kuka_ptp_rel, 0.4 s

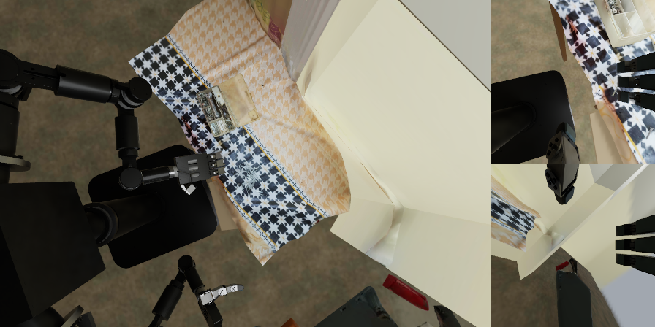R joints 95 -73 -123 -49 86 -126 -10, 344 -468 196, 92 0 -39, -1 100 -3, 114, tips -112 -40 144, -161 -174 131, -136 -196 131, -109 -214 123. L joints -132 -85 1 89 19 -97 99, 327 41 59, -40 13 -91, 82 49 -30, 114, tips -111 42 144, -160 173 124, -135 195 124, -106 212 122. Camera 519 -35 1200, 2 4 -100, 93 -37 0

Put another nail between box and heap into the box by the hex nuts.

L: PTP_REL {A1 1.75, A2 0.11, A3 1.29, A4 -1.53, A5 1.52, A6 1.53, A7 -1.66}
L: SET_index({index_x 0.1, index_y -0.4, index_z -1.5})
